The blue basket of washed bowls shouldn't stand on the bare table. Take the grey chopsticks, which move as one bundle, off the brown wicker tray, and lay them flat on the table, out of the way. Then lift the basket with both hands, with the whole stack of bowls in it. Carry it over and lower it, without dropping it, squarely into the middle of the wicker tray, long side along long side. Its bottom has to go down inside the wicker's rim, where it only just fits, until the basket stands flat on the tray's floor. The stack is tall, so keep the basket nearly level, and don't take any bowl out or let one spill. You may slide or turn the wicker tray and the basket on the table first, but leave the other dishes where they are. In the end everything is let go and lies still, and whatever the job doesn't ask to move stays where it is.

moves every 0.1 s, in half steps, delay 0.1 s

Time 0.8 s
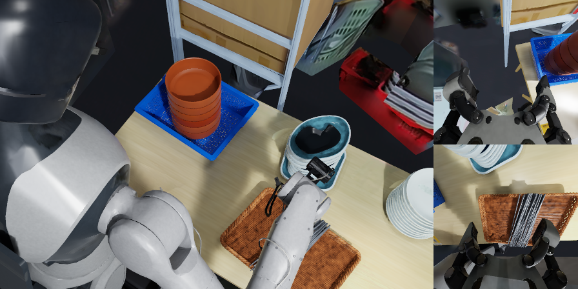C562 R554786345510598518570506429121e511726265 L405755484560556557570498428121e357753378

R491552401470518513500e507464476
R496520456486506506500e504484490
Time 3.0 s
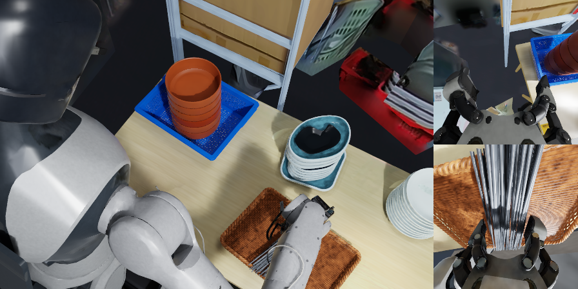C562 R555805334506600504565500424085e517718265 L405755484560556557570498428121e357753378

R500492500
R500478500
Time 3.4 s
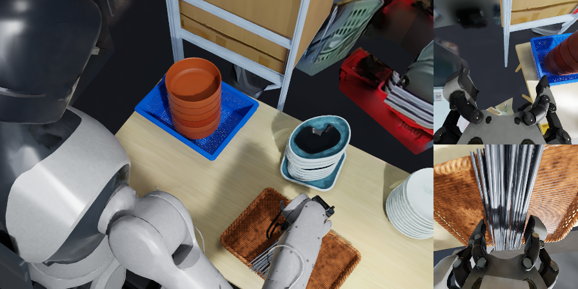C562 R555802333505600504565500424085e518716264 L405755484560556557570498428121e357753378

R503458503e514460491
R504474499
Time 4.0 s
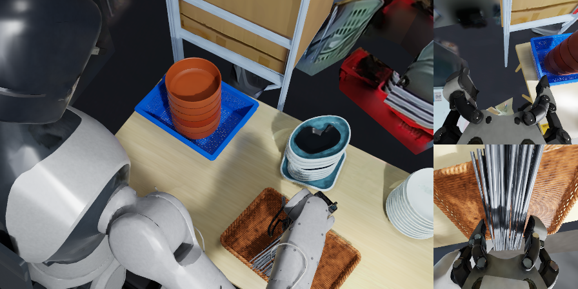C562 R555797333506600504565500424085e519712263 L405755484560556557570498428121e357753378

R473498513500490500490 L508510494506508503460
R446500526500480500490 L516518490511516503460
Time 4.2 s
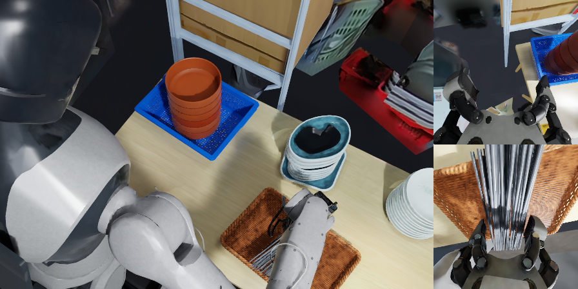C562 R553796334505600505567500426085e519712263 L405755484561555557568500427110e356753377

R455500523501482501490 L511520489507512504460
R456500521500482500490 L510520490507512504464
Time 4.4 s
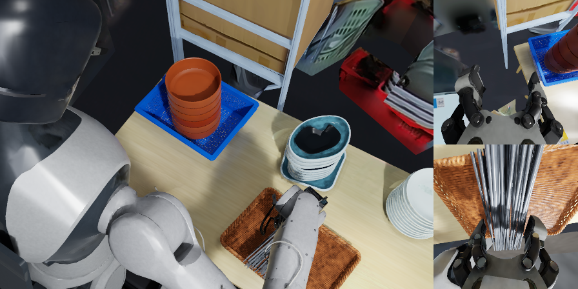C562 R548797337504600505572500431085e520711263 L407757483563554555564503424079e355752376

R446498529501478499490e520476511 L517520489511518506476e458492495
R432500534500474500490e524474515 L514528486511520506489e445490496
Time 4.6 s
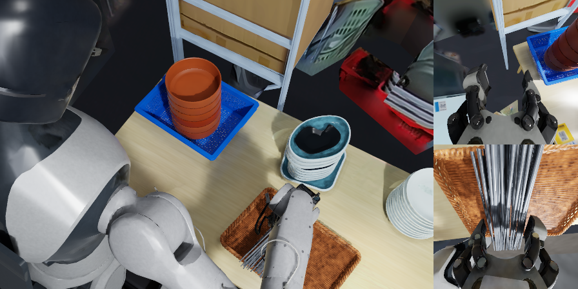C562 R542797340504600506577501436085e521710264 L409758482566552554559507420058e352752376

R456500519499482499490 L508522489507514504500
R458498523501482499490 L508520489507512504500
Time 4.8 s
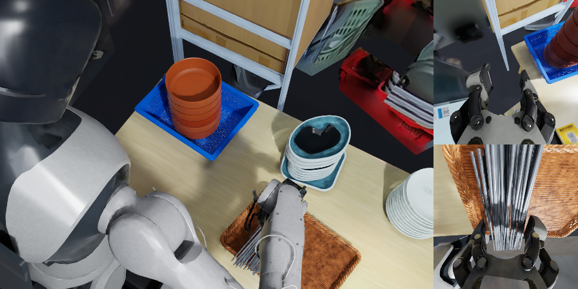C562 R537797341503600505581500441085e523708265 L410760481568552552555511417056e348751375

R448498530501480499490 L514518489511516506500e452486506
R432498534500474500490 L513524487511520506500e436480510
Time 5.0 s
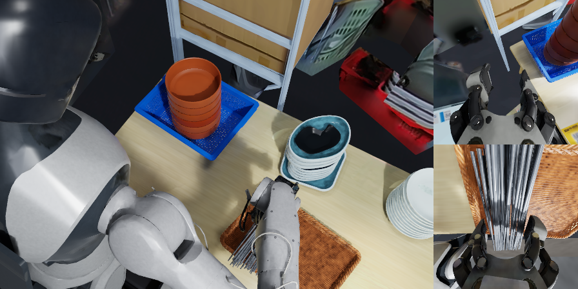C562 R532797344504600506585500447085e524708267 L411761480571549551550515415056e344750376

R456496527500482500490 L506522489507514507500
R456496530503484500490 L507520490509514506500
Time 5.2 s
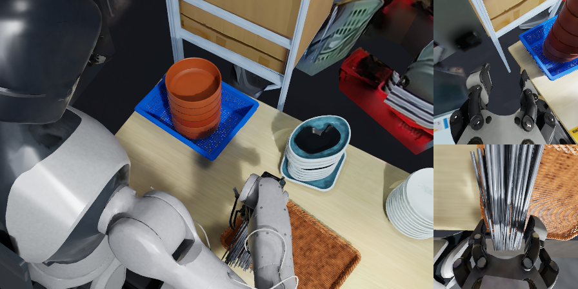C562 R526797346503600505589500454085e524710268 L412763479572550548545519413056e340749376

R445498533503480500490e504524521 L513516490513518504500e452476517
R427500537501474501490e503532528 L511522491511518506500e438468526
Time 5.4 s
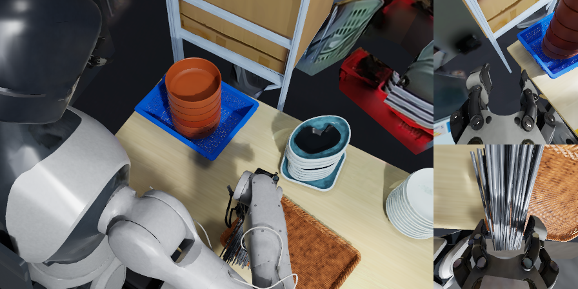C562 R521797349503600506591500460085e525712270 L414764479575547546540524411056e336747378

R455498528503482500490 L504520490507514507500
R452496531504484501490 L507518490507514507500
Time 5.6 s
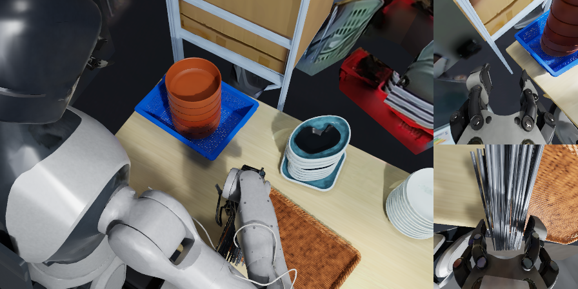C562 R516797351502600506594500466085e525715272 L414766478576548544534527410056e332745379

R442498533500480500490 L510516490511518506500e461472526
R425498539500474503490 L511516491513520504500e451464533
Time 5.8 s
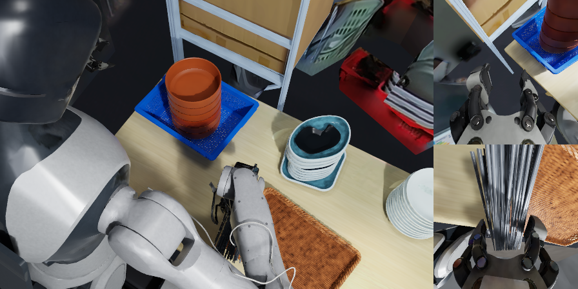C562 R511797353503600505596499472085e524719275 L416766477579546541529531410056e328742382

R449498534504482501490e507518532 L503518492507514507500
R449498531504484501490e510512535 L504516493507512507500
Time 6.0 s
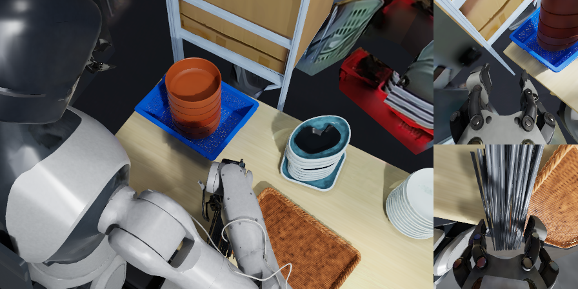C562 R505797357501600507598500479085e524722278 L416768476580547538523535409056e325740384

R445498530501478499490 L507512493513518504500
R431496539501474501490 L510514493513520504500e468464536
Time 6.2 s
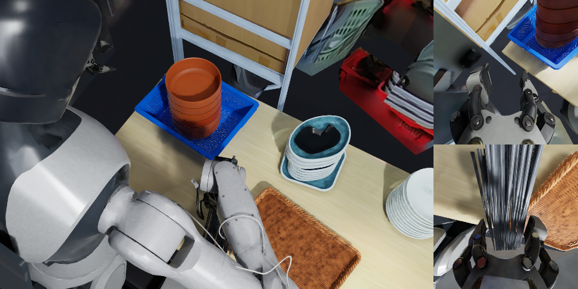C562 R501797359502600506599499486085e524724282 L417769475581546535517540410056e323738386

R448496530503482503490 L504512496507512504500e468464533
R449496531503484503490e507512544 L504512493509514506500
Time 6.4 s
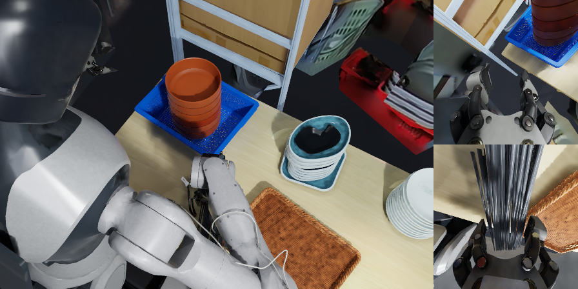C562 R495797362500600507600500493085e524727286 L418770475582546533512543410056e321735389

R441500531500478500490e507514558 L508512491511518506500
R432498537501474499490 L508514494513520507500
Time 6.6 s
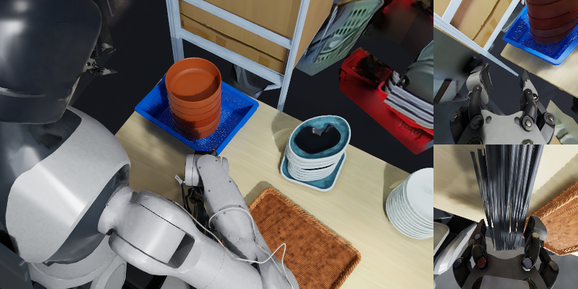C562 R489797364500600506600500500085e524729290 L419771474584546530505547412056e320733392

R453496530503482500490 L506510497508514503500e487476527
R451498530501482501490 L506510497508512503500e487474527
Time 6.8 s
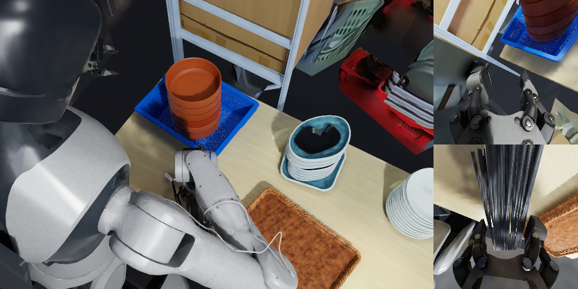C562 R484797367500600507600500507085e524731296 L420772474585546527500550413056e319731394

R442500533501478501490e512498573 L506514491511518506500
R429496537501474501490 L508514491513520507500
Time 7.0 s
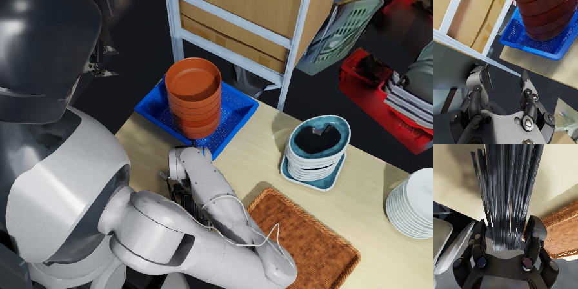C562 R478798369498600506599501514085e524731302 L420773473586546523494553416056e318729397

R456496530501482499490 L506508497510512504500
R453496530503482500490 L506506497510512504500
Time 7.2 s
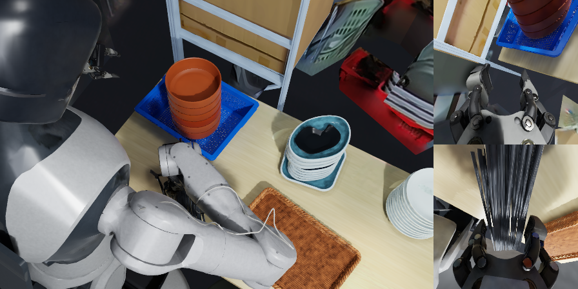C562 R473797372498600506598500521085e524731308 L421774472586547521489556418056e318728399

R444498531501478499490e495496576 L507512493511518506500
R429498537501474501490e489494591 L508512494513520504500
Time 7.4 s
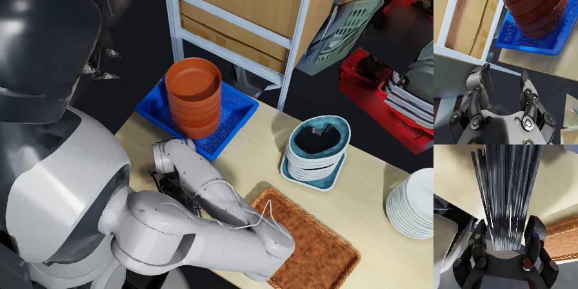C562 R468798374498600506596500528085e524731315 L422775471586548517483559421056e318727400

R453496530503482500490 L506508497508512503500
R455498528501482499490 L504508499510512504500
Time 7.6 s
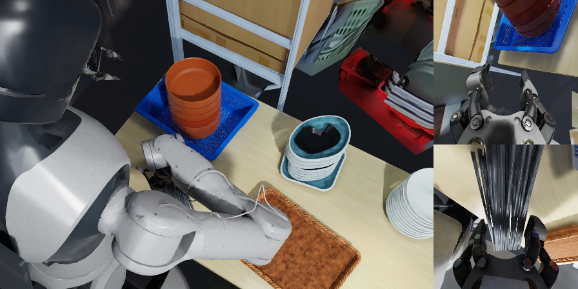C562 R462797377497600507594501534085e523731322 L422776471587548514478562424056e319726402

R442502530501478499490 L507510496513518504500
R427502537503474500490e471492584 L507512496514520506500
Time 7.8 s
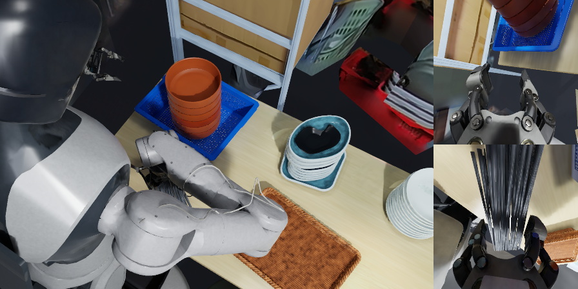C562 R457798380497600506591500541085e520731328 L423777470587548511473565429056e320726404

R449500526501482501490e483480568 L504508499508512503500
R456506530501482499490 L506506497508512503500
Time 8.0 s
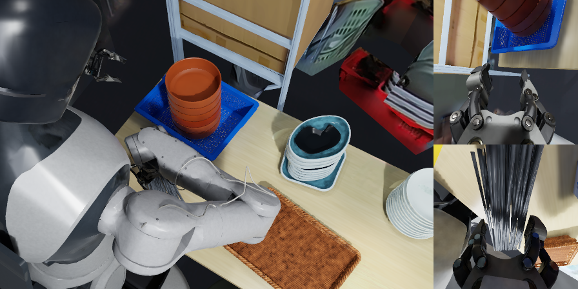C562 R451798382496600506588501547085e518730334 L424777470587549508469567433056e320725406

R448516533501478499490 L507510496511518506500
R431520533501474501490 L507510496514520506500
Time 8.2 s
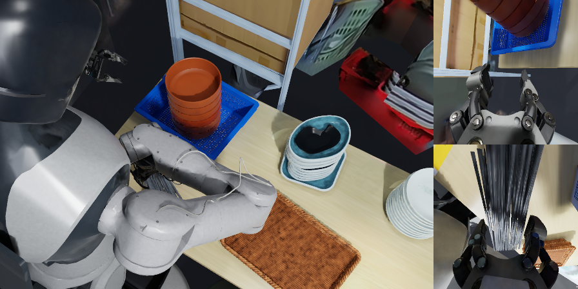C562 R447800385496600505585500553085e515730339 L425778469586550505463569438056e321725407

R452512523501484501490e472484554 L504506499510512504500
R465530516500490500490e479482547 L504508496510514504500
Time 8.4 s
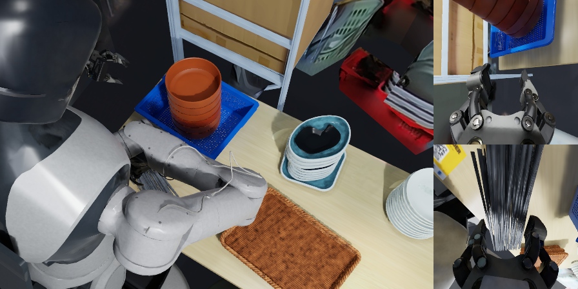C562 R441802387494600505581502558085e512730344 L425779469586551503459571442056e322724409

R473550521503488497490 L507508496513520504500
R470556516501488499490 L506508497514520506500
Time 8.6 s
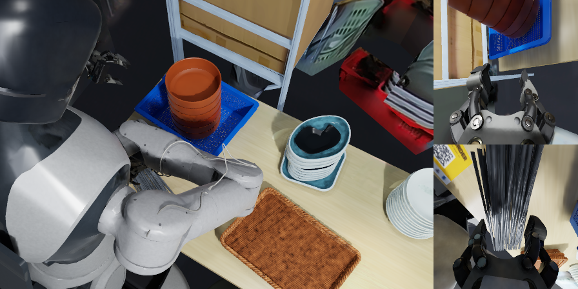C562 R439806389495600506579500561085e509730347 L426780468585553499454573449056e323724411

R480556506500492500490 L508510497517524506500
R490560501e480506511 L508514494520528508500
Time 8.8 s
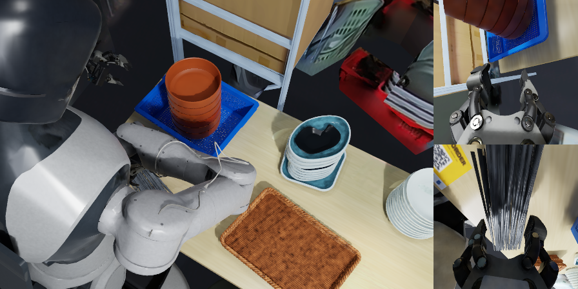C562 R437812390495600506577500564085e506731349 L426781467584554495449575457056e325723413

R497548500e486500511 L510514496520530508500
R500532500 L513510493521532507500
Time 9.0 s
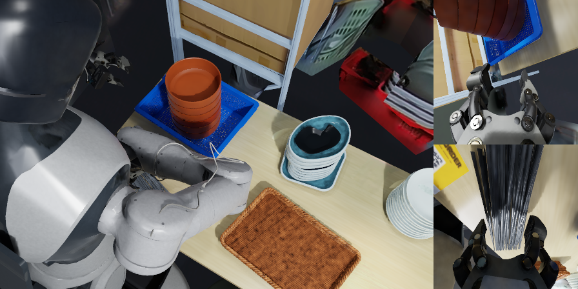C562 R437818389495600505577501564085e505732349 L427782467581558490442576469056e327722415

R499512504501500499524 L511512494521532507500
R497504500500500500524 L511512494521530507500
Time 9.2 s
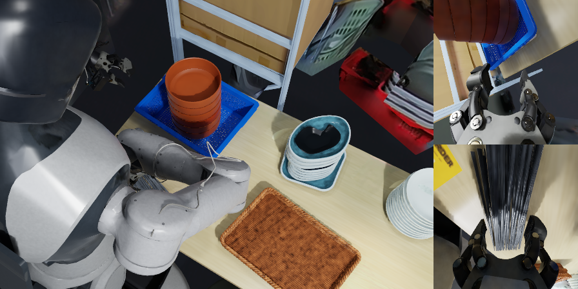C562 R437819390495600506577500564087e504732349 L428784466578561485438576482056e329722418

R497492500500498500521 L510512496521530507500
R497486500500498500505e504484513 L510510493521532507500
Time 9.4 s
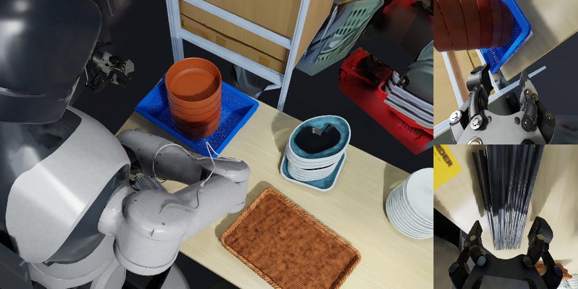C562 R437819390495600505577500564107e504731350 L429785465575564482435575495056e332721420

R499458501e514472517 L510510493521530507500
R503434503 L511510494520528508500
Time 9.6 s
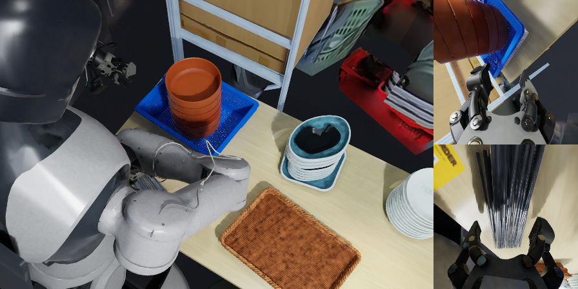C562 R436816389495600505577500564108e505729351 L430786464571567479433574508056e334721422

R501448504 L507508496511518506500
R509450511 L507504499511516503500
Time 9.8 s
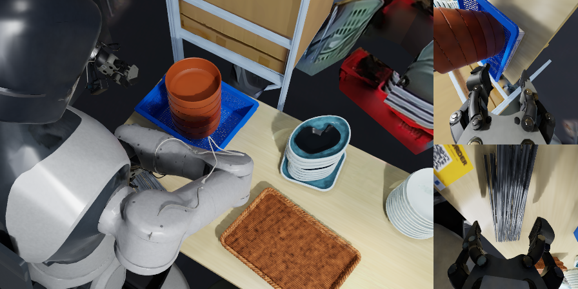C562 R436810390495600506577500564108e507727352 L431787464568570477432572517056e336720423

R514440514 L504508496513520504500
R516434524e520444525 L507508496513520504500e513480521
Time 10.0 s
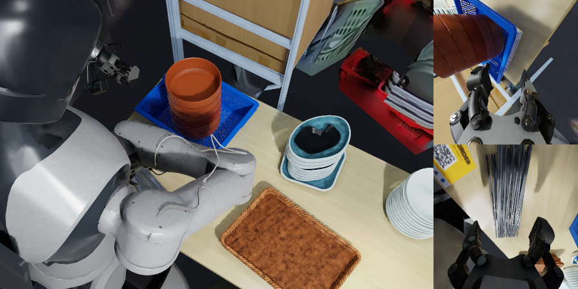C562 R437804390495600505577501564108e509724353 L431788463565572476433570525056e337719424

R517434525503502500460e520438528 L506508497513516504500e510476521
R521436530503500497460 L501506499511514506500
